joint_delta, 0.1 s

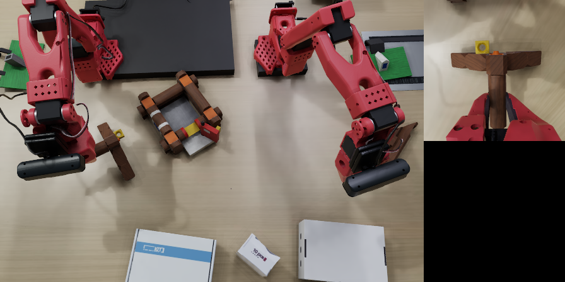R joints -7 5 8 76 -157, 196 -173 64, 0 -1 -100, 89 46 0, 19. L joints -17 24 -16 70 97, 255 276 63, 20 6 -98, 37 -93 2, 31. Camera 408 37 641, -36 1 -93, 4 100 -1

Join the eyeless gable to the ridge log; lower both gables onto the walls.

R500500500500500487 L440498512517501501
